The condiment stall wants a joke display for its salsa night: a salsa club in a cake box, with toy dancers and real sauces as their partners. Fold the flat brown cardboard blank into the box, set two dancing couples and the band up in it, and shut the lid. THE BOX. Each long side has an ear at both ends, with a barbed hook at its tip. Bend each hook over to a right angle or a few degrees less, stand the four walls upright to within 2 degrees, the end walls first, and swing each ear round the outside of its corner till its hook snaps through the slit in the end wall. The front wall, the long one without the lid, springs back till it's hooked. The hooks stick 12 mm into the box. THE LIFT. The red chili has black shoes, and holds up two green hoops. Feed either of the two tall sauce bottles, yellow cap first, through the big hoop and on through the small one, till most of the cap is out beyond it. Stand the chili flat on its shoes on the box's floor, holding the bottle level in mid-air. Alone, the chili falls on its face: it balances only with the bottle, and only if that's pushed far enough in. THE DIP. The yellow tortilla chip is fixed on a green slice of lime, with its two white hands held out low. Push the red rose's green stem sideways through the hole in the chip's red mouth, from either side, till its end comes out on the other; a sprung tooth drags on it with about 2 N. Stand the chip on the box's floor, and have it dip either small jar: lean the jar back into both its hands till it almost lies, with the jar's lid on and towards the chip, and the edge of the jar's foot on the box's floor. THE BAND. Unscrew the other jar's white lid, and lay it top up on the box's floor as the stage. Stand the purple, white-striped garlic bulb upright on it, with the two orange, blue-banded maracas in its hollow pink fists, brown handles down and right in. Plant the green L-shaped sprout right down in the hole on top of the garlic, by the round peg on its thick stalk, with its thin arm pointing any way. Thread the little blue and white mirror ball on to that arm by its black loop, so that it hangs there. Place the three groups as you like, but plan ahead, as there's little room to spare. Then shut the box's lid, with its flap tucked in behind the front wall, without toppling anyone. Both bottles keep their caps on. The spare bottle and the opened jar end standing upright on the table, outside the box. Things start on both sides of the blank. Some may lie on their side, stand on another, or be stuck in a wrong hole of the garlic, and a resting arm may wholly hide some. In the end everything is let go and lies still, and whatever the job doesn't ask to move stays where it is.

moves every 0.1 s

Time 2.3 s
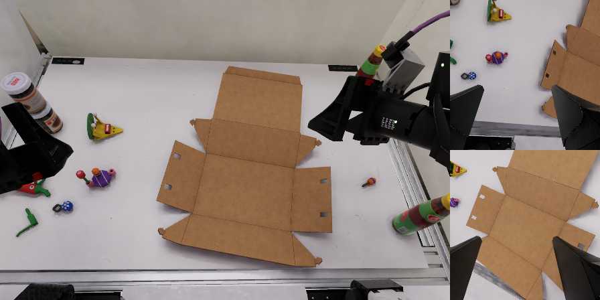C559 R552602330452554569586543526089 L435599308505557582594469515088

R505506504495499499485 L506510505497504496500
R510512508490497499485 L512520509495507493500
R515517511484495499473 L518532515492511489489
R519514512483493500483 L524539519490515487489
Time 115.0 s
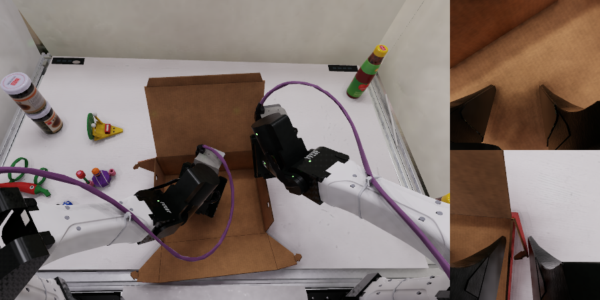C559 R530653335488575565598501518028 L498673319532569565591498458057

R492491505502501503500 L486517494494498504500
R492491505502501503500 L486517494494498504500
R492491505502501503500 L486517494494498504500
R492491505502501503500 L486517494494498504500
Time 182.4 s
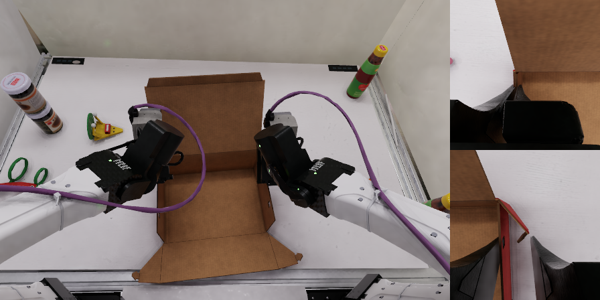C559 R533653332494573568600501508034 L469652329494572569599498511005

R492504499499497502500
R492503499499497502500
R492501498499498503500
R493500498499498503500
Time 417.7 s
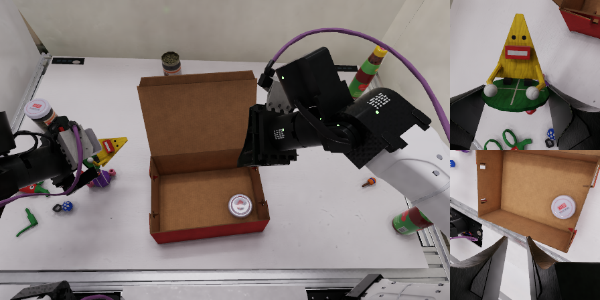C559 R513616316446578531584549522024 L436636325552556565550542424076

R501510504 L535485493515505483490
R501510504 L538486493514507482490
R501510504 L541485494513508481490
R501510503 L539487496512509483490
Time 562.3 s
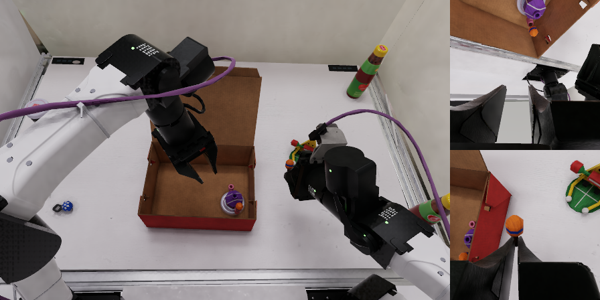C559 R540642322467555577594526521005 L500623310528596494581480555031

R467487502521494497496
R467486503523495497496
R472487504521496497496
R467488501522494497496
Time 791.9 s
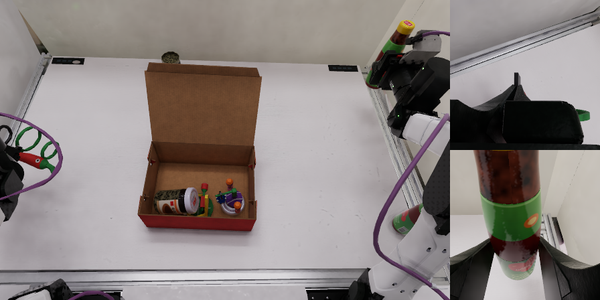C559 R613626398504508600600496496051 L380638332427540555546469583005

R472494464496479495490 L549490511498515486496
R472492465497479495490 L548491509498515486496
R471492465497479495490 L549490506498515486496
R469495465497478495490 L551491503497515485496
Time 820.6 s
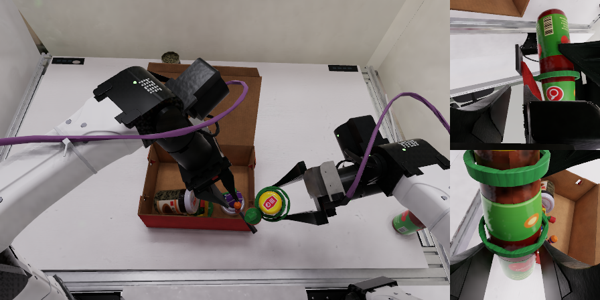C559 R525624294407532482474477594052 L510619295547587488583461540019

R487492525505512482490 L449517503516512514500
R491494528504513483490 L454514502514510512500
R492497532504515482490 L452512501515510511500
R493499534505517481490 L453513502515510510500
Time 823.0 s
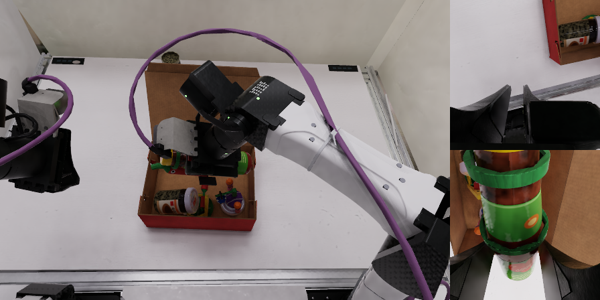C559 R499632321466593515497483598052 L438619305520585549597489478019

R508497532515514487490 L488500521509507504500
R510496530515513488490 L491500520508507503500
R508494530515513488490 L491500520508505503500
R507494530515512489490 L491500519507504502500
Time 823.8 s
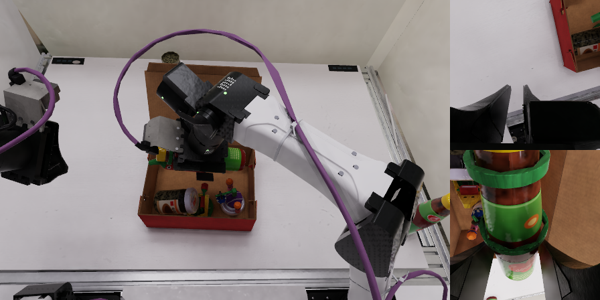C559 R496635325478596518502482598052 L433617310521580556595496470019

R510492527515510490490 L493501516506502501500
R510492526515510491490 L495501515505502501500
R512491524515509492490 L497502513504501501500
R514490522514508493490 L500504511
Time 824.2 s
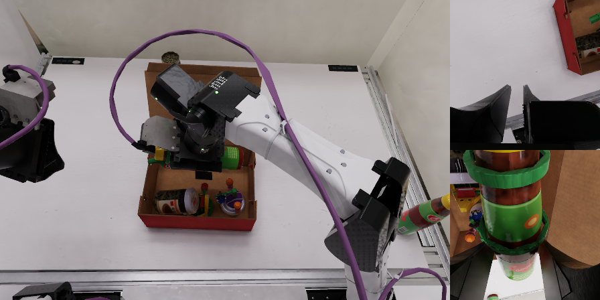C559 R495636326481596519503481598052 L431616311521578559595498469019

R514488522515508493490 L500504510
R513488522514508493490 L500505510
R513488522515507493490 L500505509
R513488522515507494490 L500505509
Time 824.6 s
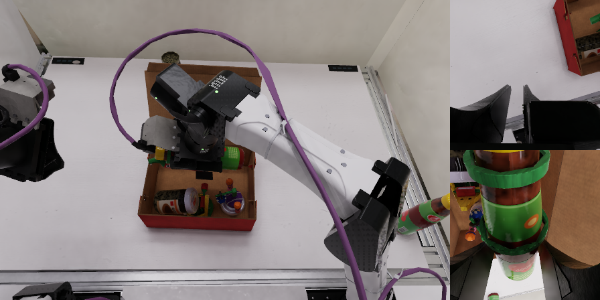C559 R496636326481596519503481598052 L431616312521578559595498469019

R512489523515507494490 L500505509
R512489523515507494490 L500505509
R512489523515507494490 L500505509
R512489522515507494490 L500505509
R512489523515507494490 L499505508
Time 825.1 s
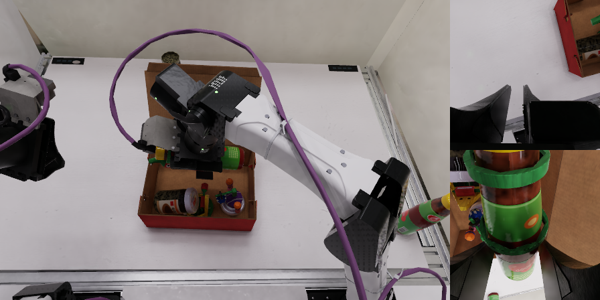C559 R496636326482596520503480598052 L431616312521577560595498469019

R512490522514507494490 L499504507
R511490521514506494490 L499503505
R511490521513506495490 L499503503
R511490521513506495490 L499504502
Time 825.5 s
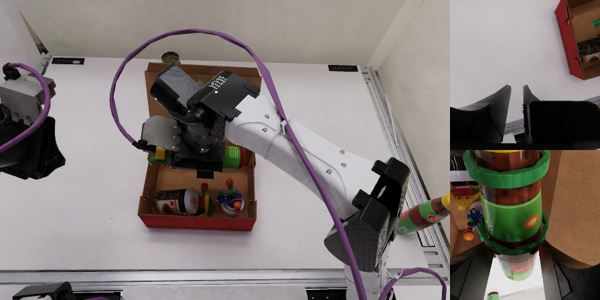C559 R496636326482596520504480598052 L431616313521577561595499469019

R511490521513506495490 L499504502
R511490521513506495490 L500504502
R511490521513506495490 L500503502
R510490520513506495490 L499503502
R510491518512505495490 L499504502
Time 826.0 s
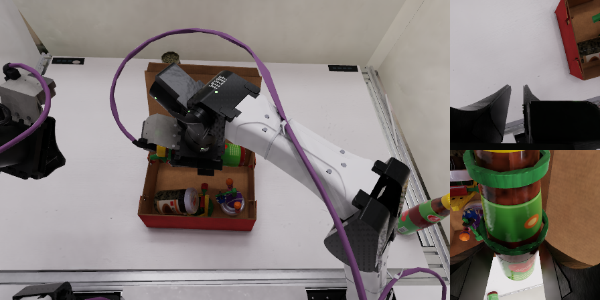C559 R496635328484596524505476597052 L431616313521577561595499469019

R510492515510505495490 L499503502
R509493512508504496490 L499504502
R509493511507503496490 L499504502
R508493510507503496490 L499503502
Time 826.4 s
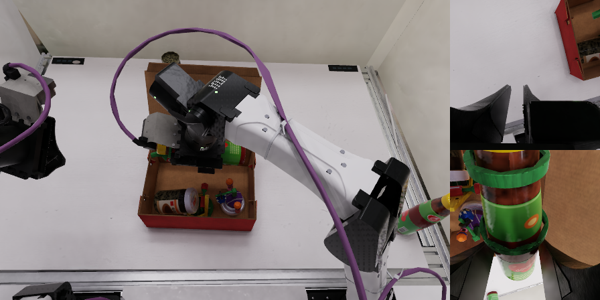C559 R497635329484595526506475597052 L431616313521576561595499469019

R508493511507503496490 L499504502
R508493511507503496490 L499504501
R509493511507503496490 L499504502
R508493511507503496490 L500504502
R508493510507503496490 L499503502
R508493510507503496490 L499504502
R509493511507503496490 L499503502
R509493511507503496490 L500503501
R509493511507503496490 L500503501
R508493510507503496490 L499503502
R508493510507503496490 L499504502
R508493510507503496490 L499504501
R507494509506503497490 L499504501
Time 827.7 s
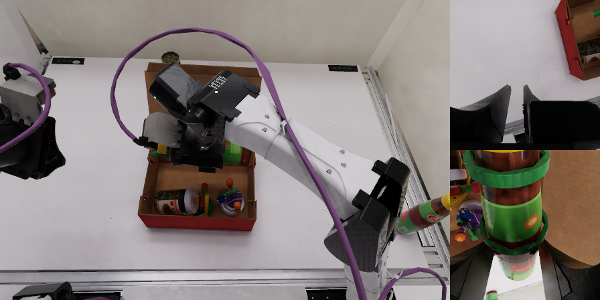C559 R497635329485595527506474596052 L431616314521576561595499469019

R507494509506502497490 L499504502
R507494509506502497490 L499503502
R507494509506502497490 L499503502
R507494508506502497490 L499503501
R506494508506502497490 L499503502
R506494508506502497490 L499503502
R507494508506502497490 L500503501
R507494509506502497490 L500503501
R507494508506502497490 L500503502
R507494508506502497490 L499503502
R507494508506502497490 L499503502
R507494508506502497490 L499503502
R507494508506502497490 L499503502
R507494507505502497490 L499503502
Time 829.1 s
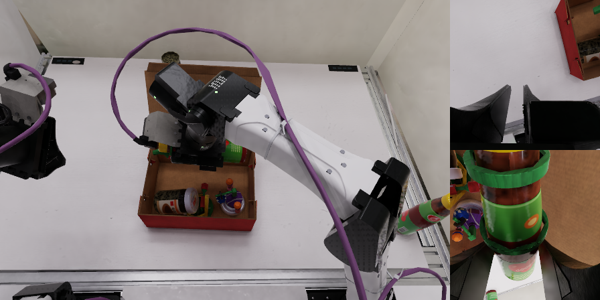C559 R498635330486595529507472596052 L431617314521577561595499469019

R505495506504502498490 L499503501
R504496503503501499490
R503496502
R502497502
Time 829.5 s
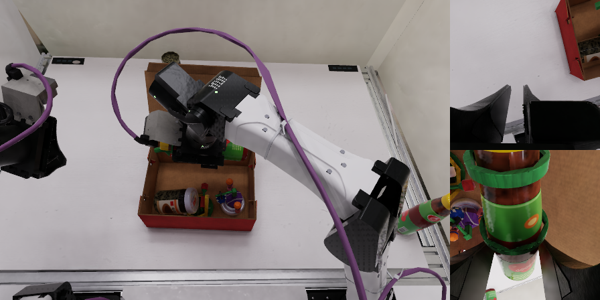C559 R498634331487594531507470595052 L431617314521577560595499469019

R502497501
R503497501
R503497500
R503502500501501498490
R503507500500501496490
R503513500500501494490
R503518499499501493490
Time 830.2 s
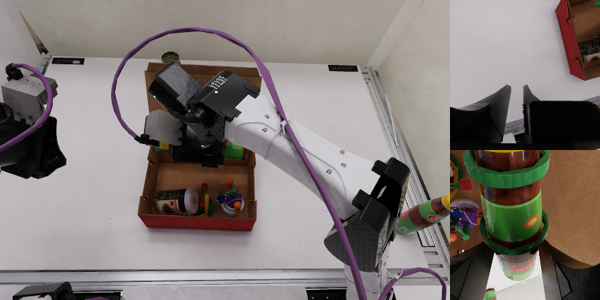C559 R498634332488594532508468595052 L431617314520577560595499469019

R502523499499501492490
R502529499498501491490
R503532499497501491490
R504534498497501491490
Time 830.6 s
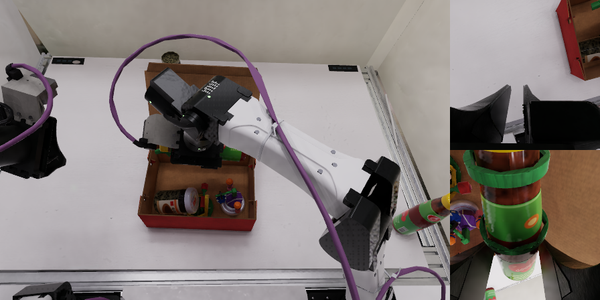C559 R498637332491594533507468594052 L431617314520577560595499470019

R505533498497501492490
R505532498498501492490
R504532498498501493490
R504532498498501493490
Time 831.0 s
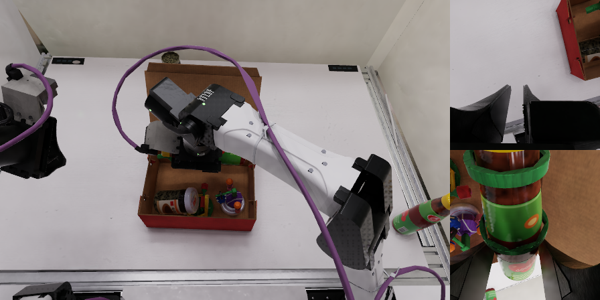C559 R498642332494594532506468595052 L431617314520577560595499470019

R504528498498501493490
R504526498498501493490
R505525498498501494490
R506525497498501494490
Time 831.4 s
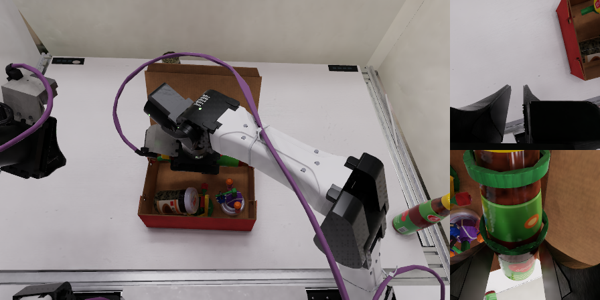C559 R497646332495595532506468595052 L431617314520577560595499470019

R507524496498501493490
R507523496498500493490
R506523497498500493490
R506525497498500493490
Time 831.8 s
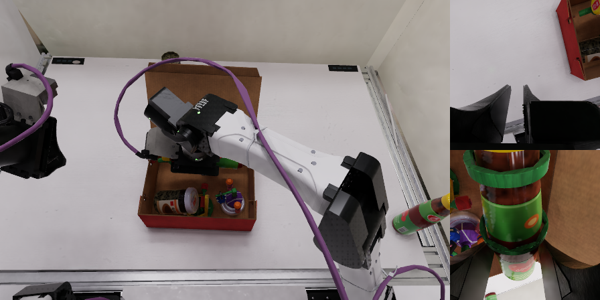C559 R497648332495594532506468594052 L431617314520577560595499470019

R507523496498500493490
R508521496498500493490
R508518496498500493490
R508516496498500494490
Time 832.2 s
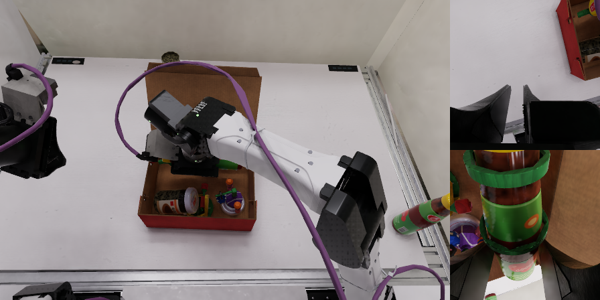C559 R497649332496594533506468594052 L431617314520577560595499470019

R508516496498500494490
R508516496497500494490
R508515496497500494490
R508515495497500494490
R508515495497500494490
R508515495497500494490
R508515496497500494490
R508515496497500494490
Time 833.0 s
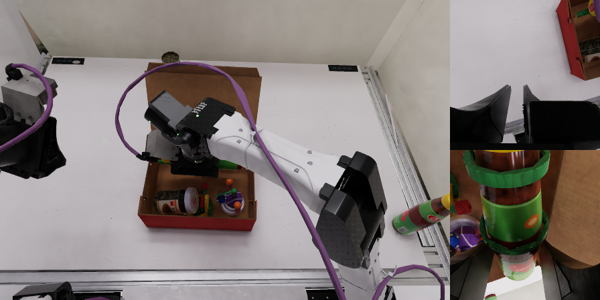C559 R497650332496594533506468594052 L431617314520577560595499470019

R508514496498500494490
R508513496498500494490
R508512496498500494490
R507511496498500495490
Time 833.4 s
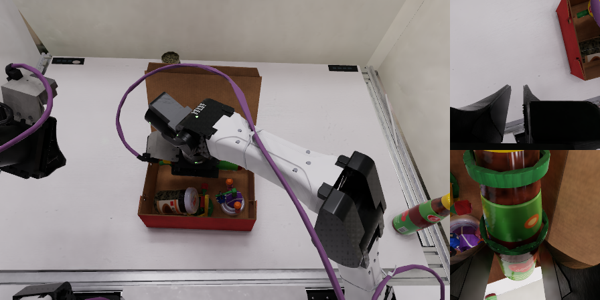C559 R497651332496595532506468595052 L431617314520577560595499470019

R507511496498500495490
R507511496498500495490
R507511496498500495490
R507511496498500495490
R506510497498500495490
R504507497499500496490
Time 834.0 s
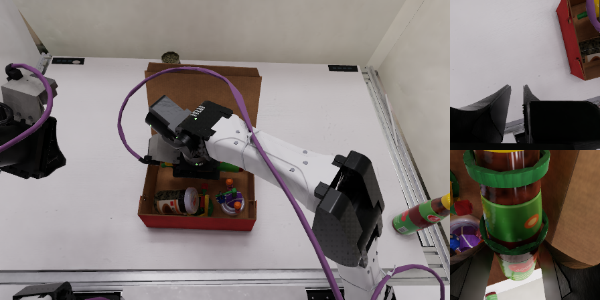C559 R498653332499595531505469595052 L431617314520577560595499470019

R503504498
R503501498
R503499498
R503499499
R503499499
R503499499
R503499499
R503499499
R503499499
R503499499
R502499499
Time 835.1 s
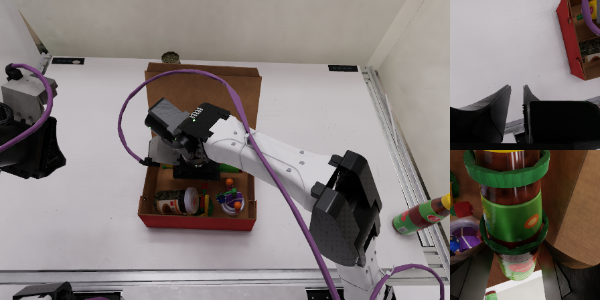C559 R498653332500595531505469595052 L431617314520577560595499470019

R502499499
R502499499
R501499499
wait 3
R501502499
R500506500
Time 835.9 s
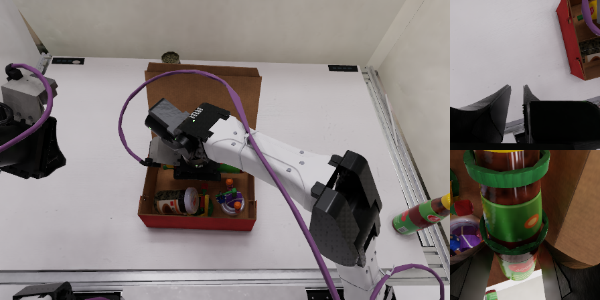C559 R499654331501595531504469595052 L431617314520577560595499470019

R500508500
R498509501
R496510503501500500490
R495510504
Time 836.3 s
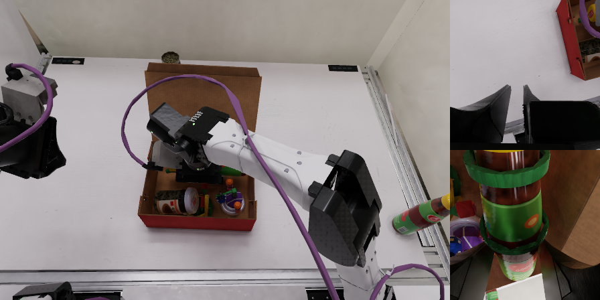C559 R500656331503595530504470595052 L431617314520577560595499470019

R495510504
R495510504
R496510503
R496509503
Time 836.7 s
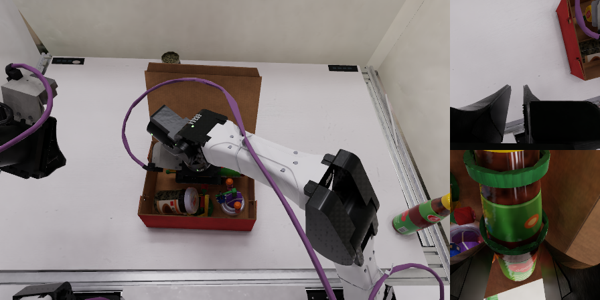C559 R500658331503595530504470595052 L431617314520577560595499470019

R496508503
R496507503
R496507503
R496508502
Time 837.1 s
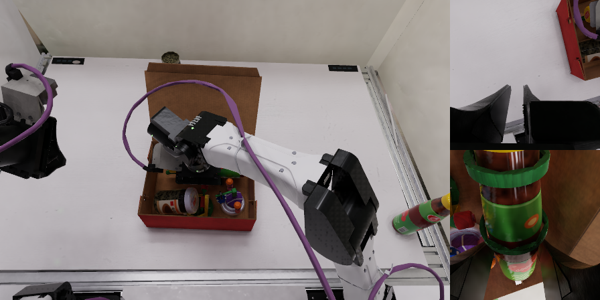C559 R500659331503595530504470595052 L431617314520577560595499470019

R497507502
R497506502
R496504502
R496503502
